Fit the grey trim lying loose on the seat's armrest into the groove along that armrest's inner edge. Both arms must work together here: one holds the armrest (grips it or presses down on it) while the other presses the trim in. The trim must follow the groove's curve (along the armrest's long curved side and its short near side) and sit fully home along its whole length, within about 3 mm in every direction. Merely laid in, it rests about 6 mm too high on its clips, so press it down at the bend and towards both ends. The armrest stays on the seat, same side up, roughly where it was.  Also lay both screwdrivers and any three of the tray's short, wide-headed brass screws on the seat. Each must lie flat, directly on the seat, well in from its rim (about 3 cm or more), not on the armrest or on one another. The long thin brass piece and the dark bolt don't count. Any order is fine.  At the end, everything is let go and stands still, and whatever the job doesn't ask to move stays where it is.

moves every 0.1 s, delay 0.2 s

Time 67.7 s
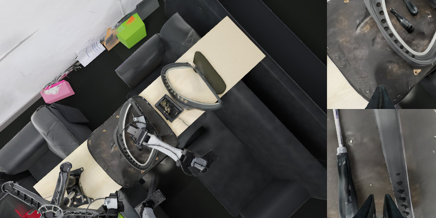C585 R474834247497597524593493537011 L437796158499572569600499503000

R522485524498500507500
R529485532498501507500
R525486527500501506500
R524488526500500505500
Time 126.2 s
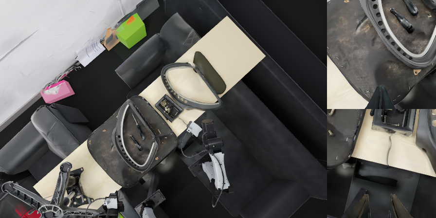C585 R548807241468593521555500584021 L437796158499572569600499503000

R503496505
R502496504
R502496504
R502496504
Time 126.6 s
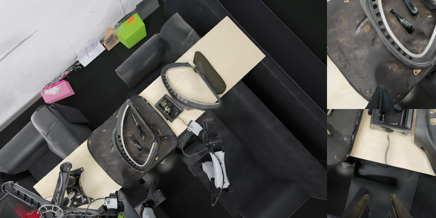C585 R549807242469593520555500583021 L437796158499572569600499503000

R501498503
R501499502
hold
hold
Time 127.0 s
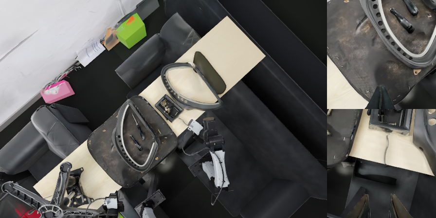C585 R549806243469593520555500584021 L437796158499572569600499503000

hold
hold
hold
hold
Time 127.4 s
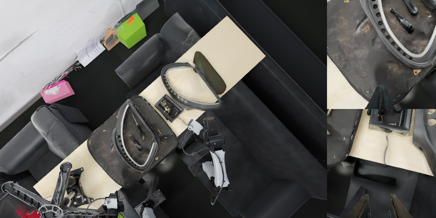C585 R549806244469593520555500584021 L437796158499572569600499503000

hold
hold
hold
hold
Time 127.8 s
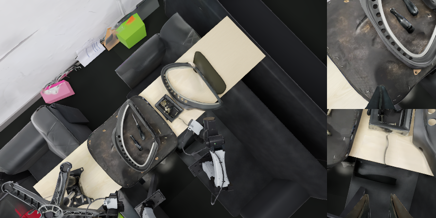C585 R549806244469593520555500584021 L437796158499572569600499503000

hold
hold
hold
hold
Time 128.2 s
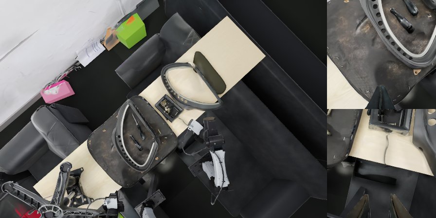C585 R549806244469593520555500584021 L437796158499572569600499503000

done
